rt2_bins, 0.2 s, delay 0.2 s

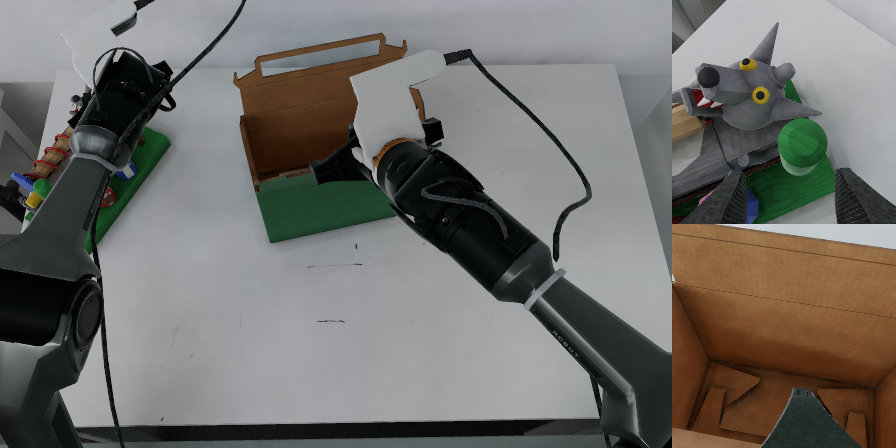R 388 -18 261, 71 30 -64, 39 -92 0, 0. L 503 310 166, 45 41 -79, 66 -75 -1, 40. Camera 4 -3 850, 42 1 -91, 0 -100 -1

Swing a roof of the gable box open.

0 122 126 115 127 129 128 255 128 128 128 128 128 128 145
